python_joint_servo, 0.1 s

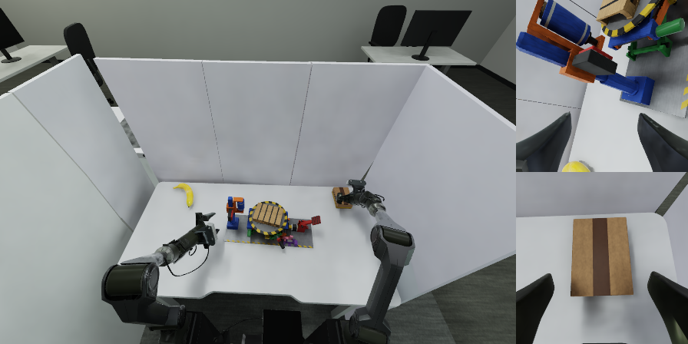R joints -12 128 -92 20 24 -29, 553 -401 79, 61 2 -80, 1 -100 -1, 99. L joints 6 86 -23 49 -40 38, 345 233 145, 80 -40 -45, -56 -22 -80, 69. Camera -95 19 944, 68 4 -73, 5 -100 0
right.servo_j([-0.211, 2.236, -1.608, 0.345, 0.416, -0.507])
right.gripper.move(0.099)
left.servo_j([0.111, 1.493, -0.407, 0.853, -0.697, 0.666])
left.gripper.move(0.069)

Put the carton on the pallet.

right.servo_j([-0.211, 2.241, -1.609, 0.354, 0.411, -0.514])
right.gripper.move(0.100)
left.gripper.move(0.070)
